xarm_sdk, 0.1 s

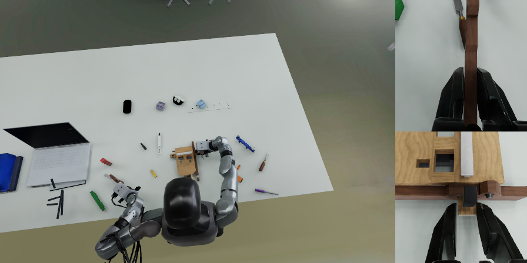R 328 -58 20, -5 70 -71, 100 8 0, 20. L 150 329 53, 47 53 -71, 75 -66 1, 12. Camera 24 -35 1083, 38 -3 -93, -7 -100 0
right.set_servo_cartesian([328.3, -57.9, 19.9, -179.8, -44.5, 94.3])
right.set_gripper_position(206)
left.set_servo_cartesian([149.8, 328.8, 53.3, 179.0, -45.1, 49.4])
left.set_gripper_position(124)

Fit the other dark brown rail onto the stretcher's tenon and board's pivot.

right.set_servo_cartesian([328.2, -57.9, 20.0, -179.8, -44.5, 94.3])
right.set_gripper_position(0)
left.set_servo_cartesian([164.5, 301.0, 52.3, 179.9, -45.1, 42.4])
left.set_gripper_position(0)
